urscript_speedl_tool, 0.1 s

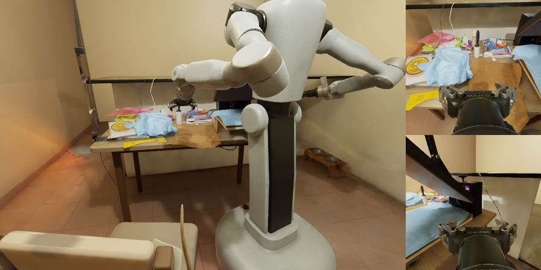R 608 207 1364, -73 27 63, 65 0 76, 102. L -111 223 991, -17 61 77, 98 0 21, 102. Camera 405, 0 34 94, 100 0 0

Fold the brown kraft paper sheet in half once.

speedl(in_tool([0.000, 0.000, 0.000, 0.00, 0.00, 0.00]), a=5) # right
rq_move(0) # right
speedl(in_tool([-0.114, 0.020, -0.014, 0.03, 0.37, 0.99]), a=5) # left
rq_move(0) # left
